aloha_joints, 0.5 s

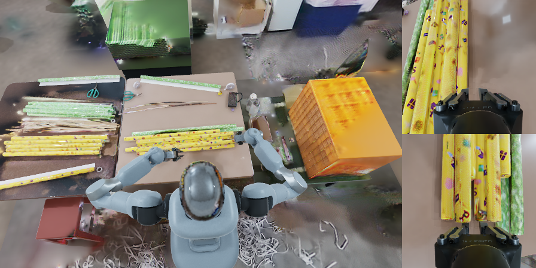R joints -43 42 -7 94 -28 -18 -59, 525 -269 21, 41 20 -89, 91 3 42, 20. L joints 40 -31 29 -109 -3 25 33, 428 112 31, 34 -50 -80, -93 -3 -38, 20. Camera -141 5 1435, 45 -2 -89, -7 -100 -1
[0.706, -0.535, 0.500, -1.902, -0.060, 0.436, 0.583, 0.20, -0.755, 0.728, -0.116, 1.641, -0.488, -0.315, -1.027, 0.20]

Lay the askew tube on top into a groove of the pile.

[0.695, -0.560, 0.506, -1.852, -0.050, 0.414, 0.591, 0.20, -0.755, 0.728, -0.116, 1.641, -0.488, -0.315, -1.027, 0.19]
